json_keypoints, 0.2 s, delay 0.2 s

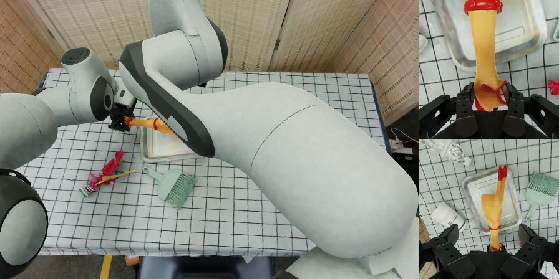R 615 84 281, 2 10 -100, -99 16 -1, 85. L 622 286 84, -2 -8 -100, -99 15 1, 41. Camera 229 -24 869, 40 2 -92, 5 -100 -1
{"right": {"points": [612.2, 72.6, 400.3, 666.7, 75.6, 281.2, 563.1, 92.7, 280.5]}, "left": {"points": [624.1, 295.6, 203.2, 591.5, 290.4, 83.8, 651.8, 281.0, 83.3]}}

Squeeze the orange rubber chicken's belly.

{"right": {"points": [605.7, 40.8, 411.7, 660.0, 44.6, 292.6, 556.4, 61.5, 292.2]}, "left": {"points": [625.3, 295.2, 170.8, 613.1, 288.1, 51.2, 634.8, 284.9, 51.2]}}
